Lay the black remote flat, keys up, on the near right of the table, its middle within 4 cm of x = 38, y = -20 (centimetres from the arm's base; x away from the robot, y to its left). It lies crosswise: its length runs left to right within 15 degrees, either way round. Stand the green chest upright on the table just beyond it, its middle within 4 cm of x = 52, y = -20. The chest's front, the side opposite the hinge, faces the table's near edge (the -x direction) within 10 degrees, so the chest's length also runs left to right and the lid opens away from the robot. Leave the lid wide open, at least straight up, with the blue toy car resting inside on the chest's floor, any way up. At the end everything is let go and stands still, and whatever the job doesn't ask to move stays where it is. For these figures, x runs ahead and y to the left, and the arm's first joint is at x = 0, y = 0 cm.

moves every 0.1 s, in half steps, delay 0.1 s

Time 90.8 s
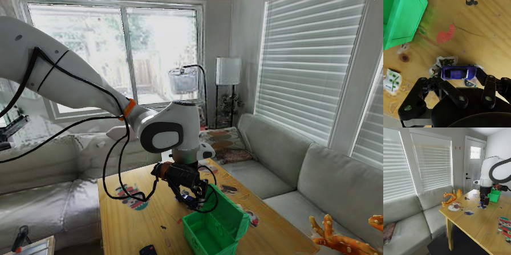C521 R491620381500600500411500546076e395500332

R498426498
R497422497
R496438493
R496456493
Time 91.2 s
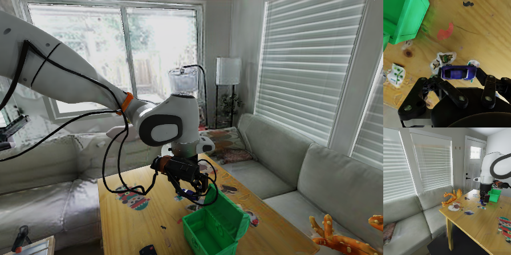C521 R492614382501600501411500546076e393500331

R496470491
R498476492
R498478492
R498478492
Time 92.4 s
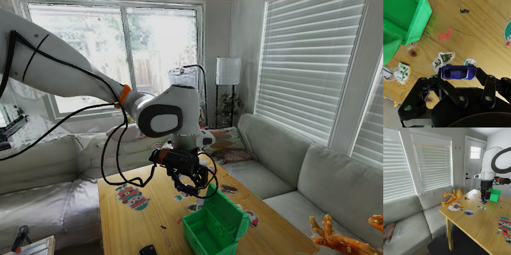C521 R491609381500600500412500547076e392499329

R500504500
R500504500
R500504500
R500504500
R500504500
R498488498
R497472497
R490430484500504500490
R485388471500508500490
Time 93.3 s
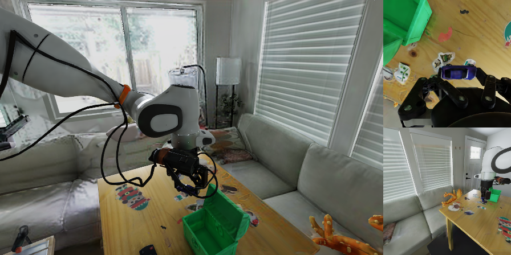C521 R491608380500600499412500547076e390498328

R478360439502518500490
R473348410502526500490
R482378375503538497490
R491410352503548497490
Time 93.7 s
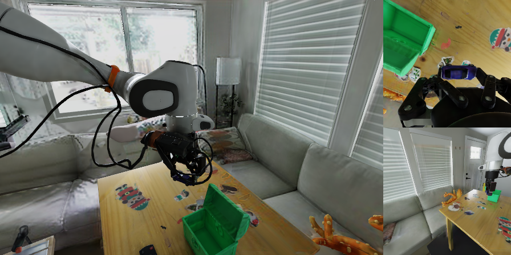C521 R489589370500600499418501557076e384496321

R522466343502554500490
R545510346502558500490
R569544371502552500490
R589564397500548500490
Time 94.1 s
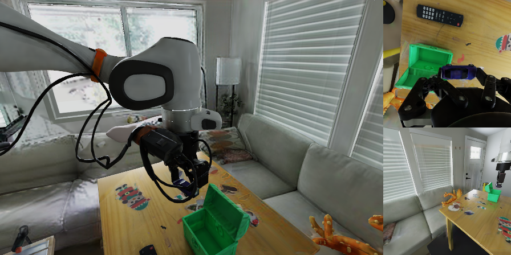C521 R493585346500600500437500578076e380495315

R586562437500534498490
R579554470502524498490
R561532496504514499490
R545514508506508499490
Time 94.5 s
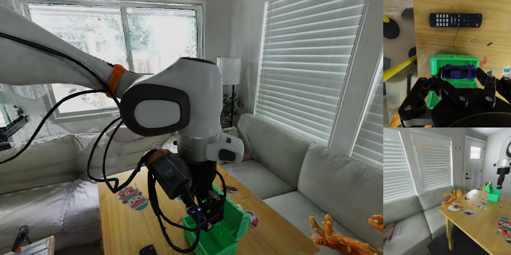C521 R501594336499600497449502586076e386496317

R533500511505506497490
R525494511507504496490
R521494510507502496490
R519494510507502496490
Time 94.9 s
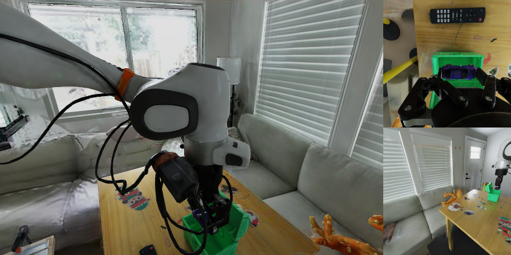C521 R503594336499600498450502587076e389497319

R516496507
R513500503
R507502503
R504504501
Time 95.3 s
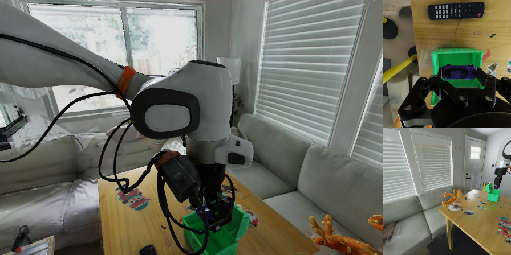C521 R505593337500600500452500588076e389497319

hold
hold
hold
hold
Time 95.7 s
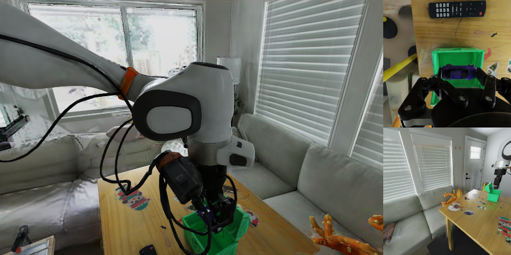C521 R506594337500600500451500587076e390497319

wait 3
R498506500
R496514501
R496536501
R496556501500498500490
R494576499
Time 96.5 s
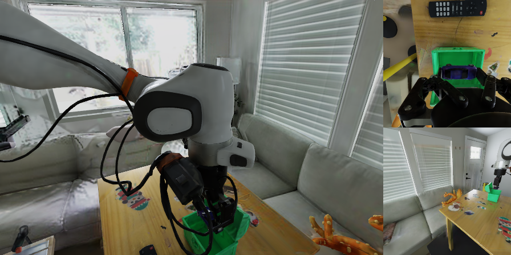C521 R506596337501600500451500587076e391497320

R491586498
R491582498
R491574498
R491558498
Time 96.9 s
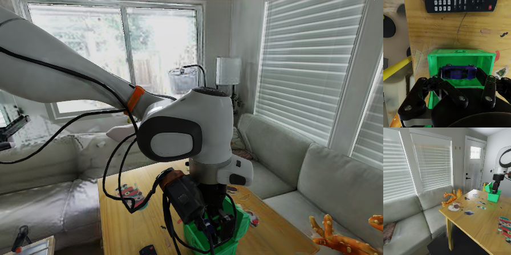C521 R506608337500600500450500587076e394499322

R491544498
R491528498
R492518500
R492510500
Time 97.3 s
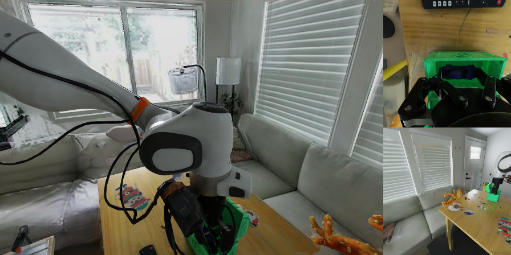C521 R506613337500600499450501587076e396499323

R490508500
R490506500
R490506500
R490506500
R490506500
R490506500
R492504500
